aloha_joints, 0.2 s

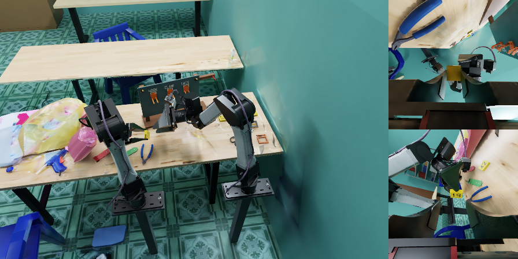R joints 32 109 52 45 -57 51, 277 128 155, 0 99 -11, 48 -10 -87, 69. L joints 25 102 60 -64 57 -33, 268 188 128, 21 -83 -52, 85 -11 51, 36. Camera -539 74 974, 69 -10 -72, -14 -99 0
[0.443, 1.786, 1.039, -1.120, 0.987, -0.576, 0.42, 0.556, 1.904, 0.911, 0.789, -1.003, 0.896, 0.79]

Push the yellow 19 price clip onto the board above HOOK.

[0.443, 1.790, 1.042, -1.135, 1.023, -0.571, 0.27, 0.556, 1.904, 0.911, 0.789, -1.003, 0.896, 0.80]
